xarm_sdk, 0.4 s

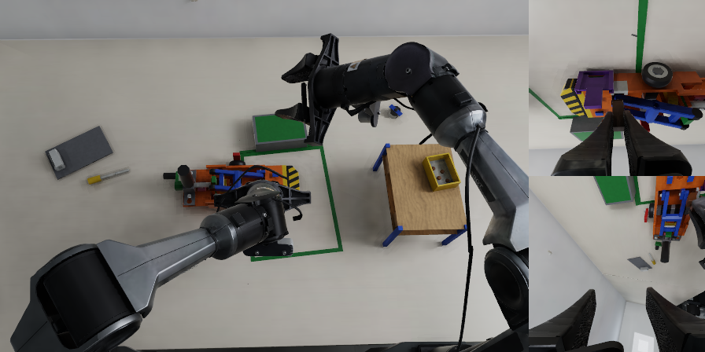R 401 -44 260, 32 66 -68, -95 20 -26, 54. L 311 0 77, 50 0 -86, -1 100 0, 11. Camera 3 3 850, 41 -1 -91, -2 -100 0
right.set_servo_cartesian([400.8, -44.3, 260.4, -159.5, 43.2, -87.3])
right.set_gripper_position(457)
left.set_servo_cartesian([310.5, -0.4, 76.8, 179.9, 30.3, -179.6])
left.set_gripper_position(98)

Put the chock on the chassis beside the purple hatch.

right.set_servo_cartesian([400.7, -44.2, 260.4, -159.5, 43.2, -87.4])
left.set_servo_cartesian([308.6, 1.6, 74.5, 179.8, 31.5, -179.5])
left.set_gripper_position(0)
